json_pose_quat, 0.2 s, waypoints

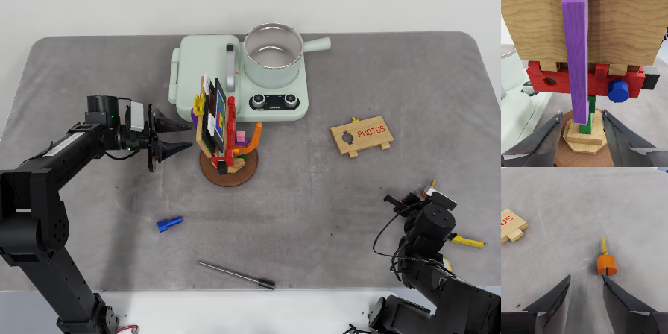R 285 -430 38, 77 -38 -51, -51 -85 -15, 29. L 404 130 141, 11 -98 -18, -99 -11 0, 36. Camera -12 -12 873, 42 -1 -91, -1 -100 0
{"right": {"position": [0.285, -0.430, 0.038], "rotation": [0.068, 0.827, -0.270, 0.488], "gripper": 0.029}, "left": {"position": [0.404, 0.130, 0.141], "rotation": [0.426, 0.574, -0.511, 0.478], "gripper": 0.036}}

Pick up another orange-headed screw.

{"right": {"position": [0.269, -0.446, 0.038], "rotation": [0.139, 0.831, -0.242, 0.481]}, "left": {"rotation": [0.432, 0.572, -0.509, 0.476]}}
